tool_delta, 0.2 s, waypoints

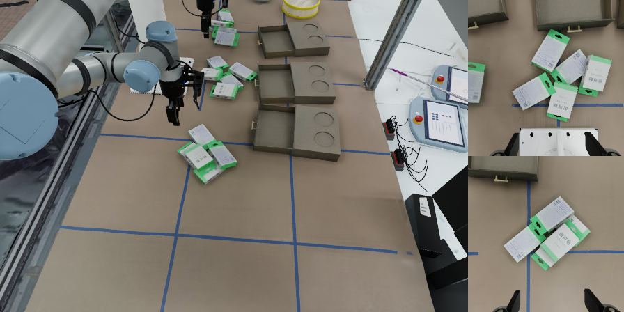R -187 763 704, 0 100 0, -8 0 -100, 87. L -113 763 1200, 0 100 0, -8 0 -100, 87. Camera 985, 0 82 57, 100 0 0

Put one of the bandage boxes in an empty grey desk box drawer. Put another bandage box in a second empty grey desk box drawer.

R525503518498498509500 L519515512501501501500
